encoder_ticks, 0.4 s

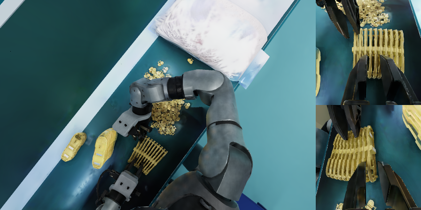R joints -50 -50 56 3 32 21 70, 176 -60 36, -39 66 -64, 90 13 -42, 16. L joints 9 24 -19 -33 15 18 -63, 128 -4 41, 9 -86 -50, -100 -10 -2, 17. Camera 136 -108 759, 8 -10 -99, -78 -63 0
1475,1476,2688,2086,2409,2283,2842,16,2145,2326,1834,1668,2218,2256,1330,17

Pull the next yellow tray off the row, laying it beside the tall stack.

1475,1472,2689,2107,2402,2263,2854,15,2151,2327,1840,1687,2211,2246,1334,17
